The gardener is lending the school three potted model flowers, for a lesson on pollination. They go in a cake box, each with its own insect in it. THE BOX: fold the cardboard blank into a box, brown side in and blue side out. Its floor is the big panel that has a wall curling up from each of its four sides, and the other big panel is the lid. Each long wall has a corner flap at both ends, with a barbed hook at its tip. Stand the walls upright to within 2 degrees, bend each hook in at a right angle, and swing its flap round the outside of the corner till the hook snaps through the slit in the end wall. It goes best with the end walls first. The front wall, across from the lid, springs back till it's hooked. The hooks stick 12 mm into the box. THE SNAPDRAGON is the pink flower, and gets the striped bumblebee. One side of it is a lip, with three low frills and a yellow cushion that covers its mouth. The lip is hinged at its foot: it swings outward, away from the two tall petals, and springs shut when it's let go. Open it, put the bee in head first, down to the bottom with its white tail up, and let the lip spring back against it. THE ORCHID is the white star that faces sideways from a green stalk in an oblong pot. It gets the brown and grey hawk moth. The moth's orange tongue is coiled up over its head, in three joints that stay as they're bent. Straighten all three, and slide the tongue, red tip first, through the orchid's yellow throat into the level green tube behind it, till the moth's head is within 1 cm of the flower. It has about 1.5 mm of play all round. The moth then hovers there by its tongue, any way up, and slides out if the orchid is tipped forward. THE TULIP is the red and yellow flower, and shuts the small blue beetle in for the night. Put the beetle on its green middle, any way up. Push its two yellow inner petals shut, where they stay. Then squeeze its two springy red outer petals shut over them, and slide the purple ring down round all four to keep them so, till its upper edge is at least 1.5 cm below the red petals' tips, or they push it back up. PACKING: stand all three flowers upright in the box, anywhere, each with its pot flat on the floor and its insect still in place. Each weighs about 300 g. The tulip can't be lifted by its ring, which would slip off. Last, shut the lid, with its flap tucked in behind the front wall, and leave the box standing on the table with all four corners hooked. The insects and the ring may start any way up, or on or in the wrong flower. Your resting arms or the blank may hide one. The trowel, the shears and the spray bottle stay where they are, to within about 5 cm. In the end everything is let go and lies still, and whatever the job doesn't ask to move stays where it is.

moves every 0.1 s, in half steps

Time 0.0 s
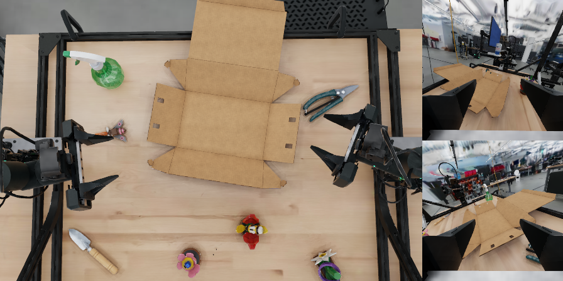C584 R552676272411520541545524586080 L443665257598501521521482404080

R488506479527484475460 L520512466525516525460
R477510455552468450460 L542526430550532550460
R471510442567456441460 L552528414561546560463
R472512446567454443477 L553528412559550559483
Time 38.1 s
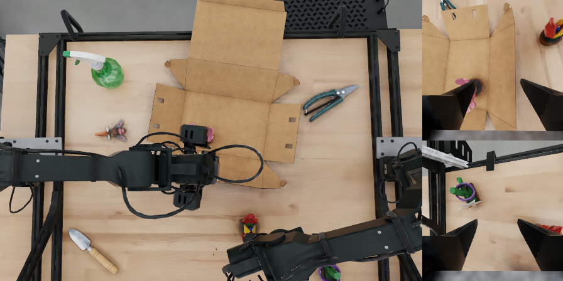C584 R542696200532589469405532494072 L491696250549587506489513401079

R615504443459500459500 L542510382499494454500
R592502454466502468500 L540508384491494453500
R571502464475502475500 L538512382485496452500
R534500482487502488500 L537512392481496455500
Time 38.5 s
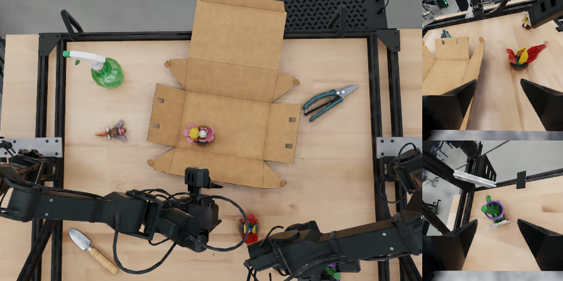C584 R558696192548573451413548486072 L499698227574567504497510401079

R511498493496500496500 L536510401479496459500
L527514423481498470500
L519516442484500478500
L509510471491500489500
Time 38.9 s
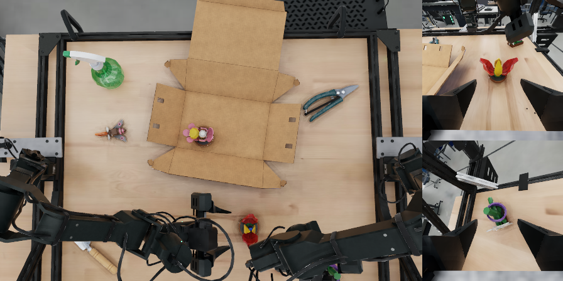C584 R559696192549572450414549486072 L504701212586551499499499400079

L503504490
hold
hold
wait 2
R500506498486476498500
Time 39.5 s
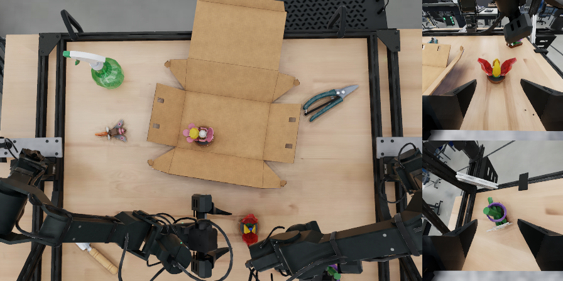C584 R559696191550571450414549484072 L504702212587550499499499400079

R501510494472452499500
R507514491466446498500
R512518487470452497500
R529528479486474498500
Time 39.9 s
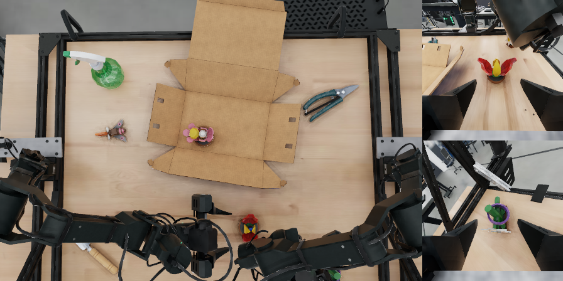C584 R561699190567560456426543448072 L504702212586550499499499400079

R537534472496492500500
R533530478
R522520484
R513508493
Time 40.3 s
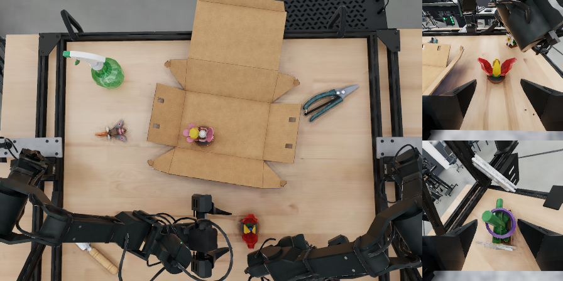C584 R566705186567560457427543447072 L504702212586550499499499400079

R504504498
hold
hold
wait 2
R500500500500500500460
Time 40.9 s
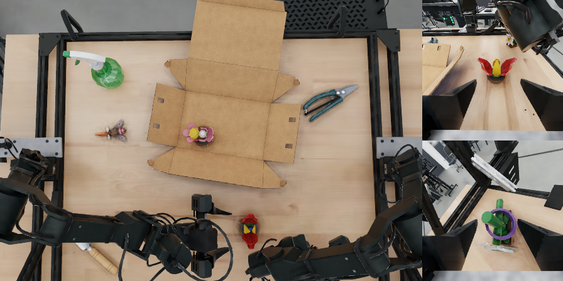C584 R567705186567560457427543447066 L504702212586550499499499400079

R500500500500500500460
R500500500498500500460
R500498500500500500460
R500500500500500500460
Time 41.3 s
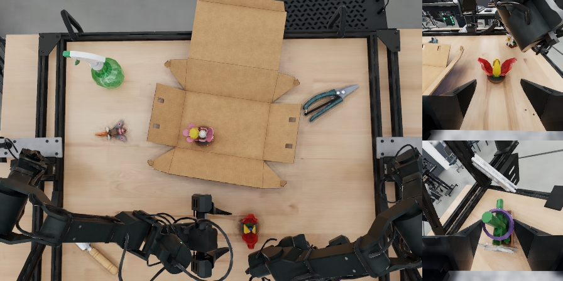C584 R567705186567560457427543447052 L504702212586550499499499400079

R498500500500500500460
hold
hold
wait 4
R504488500
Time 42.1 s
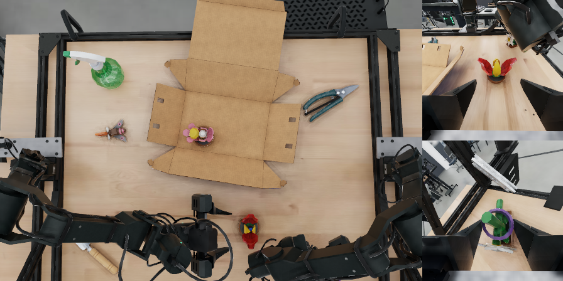C584 R567705186567560457427543447052 L504702212586550499499499400079

R508478501
R506466501
R506460501
R502452502
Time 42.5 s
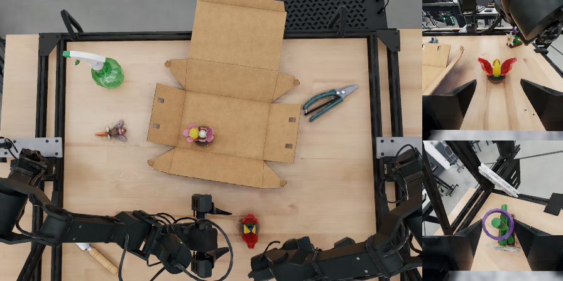C584 R567698186567560457427543446052 L504702212586550499499499400079

R502450502
R500448500
R502448500
R472466515516514514490
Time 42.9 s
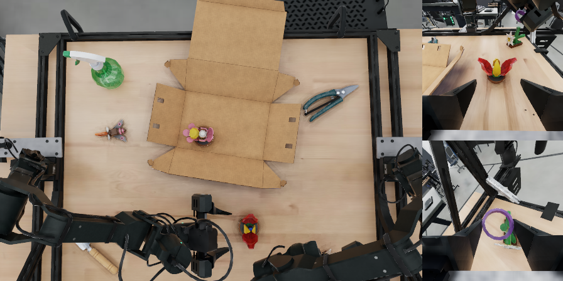C584 R567688186566561457426543448052 L504702212586550499499499400079

R440482529531530526490
R415498538540548537490
R407506541539558543490
R410506544534568540490
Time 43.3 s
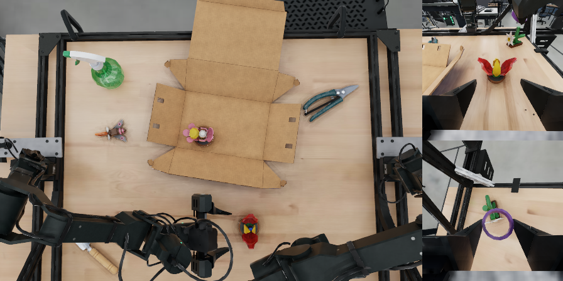C584 R551687194534585460406531487052 L504702212586550499499499400079

R413508540526572539490
R417506539515576540490
R417506539509578539490
R419502539500578538490 L524508501
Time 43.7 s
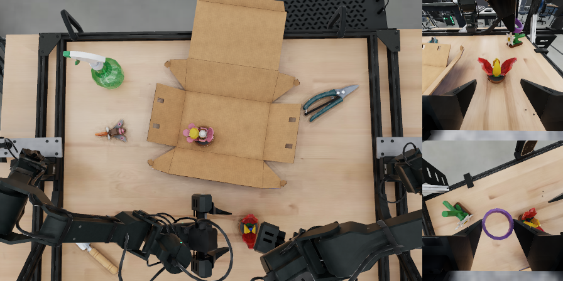C584 R535689202489593465408504539052 L505702212586550499500499400079

R423502537492578537490 L546518499
R427502536484578536490 L559522499
R427500536477576538490 L556526501
R438500533474568535490 L544522499
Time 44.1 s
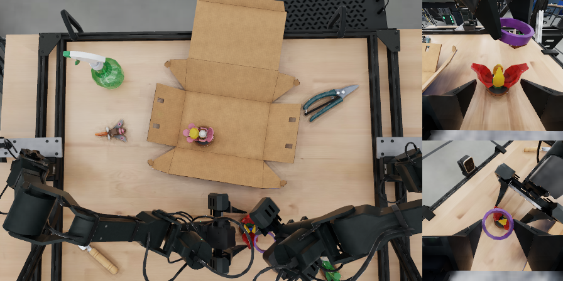C584 R521690209449581472442491581052 L515707212586550499500498400079

R444500530474560531490 L534516498502500498500
R470500517486534516490 L518506498
R491498507495510505490 L506502499
hold
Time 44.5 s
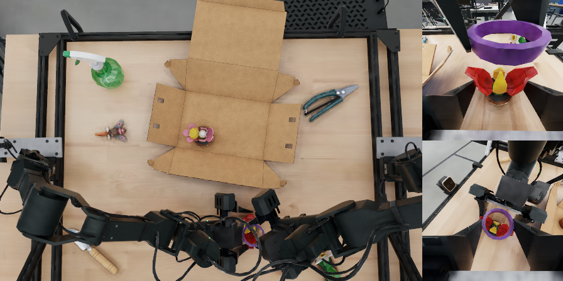C584 R515690212436573478460492591052 L518709212587550499500499400079

hold
hold
hold
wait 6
L500500500500500500460
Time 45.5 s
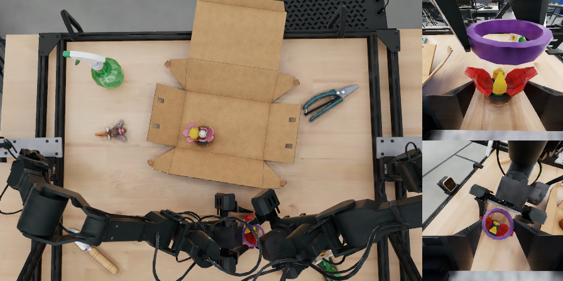C584 R515690212435573478460492591052 L518709212587550499500499400073

L500500502500500500460
L500500500500500500460
L498500500500500500460
L500500500500500500460
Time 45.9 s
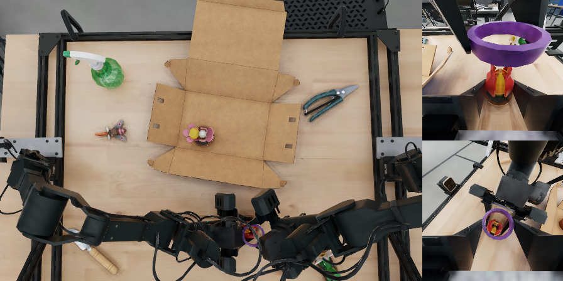C584 R515690212435573478460492591052 L519709212587550499500499400042

L500500500500500500460
L500500502500500500460
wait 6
R498516500500512502490
R496530500500524504490
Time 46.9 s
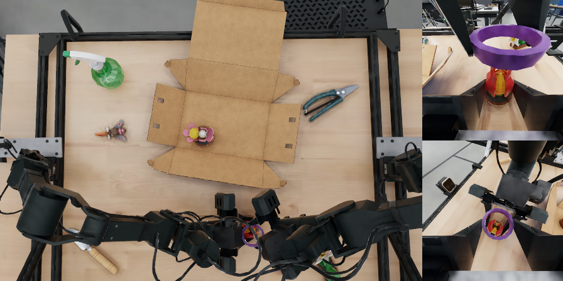C584 R515691212434572480464492593052 L518709212587549499500499400042

R498536500500524502490
R500532500500516502490
R500528502500512500490
R502528500500510500490
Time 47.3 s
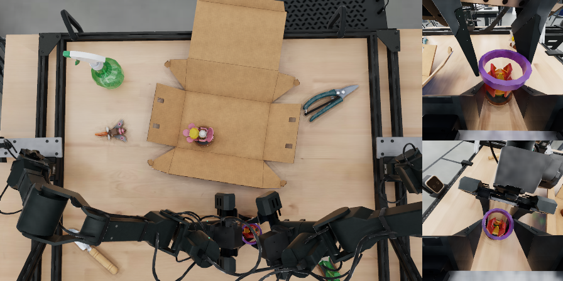C584 R515697212431571489475492597052 L518709212587549499500499400042

R502518500
R502508500
hold
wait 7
L500500500500500500514
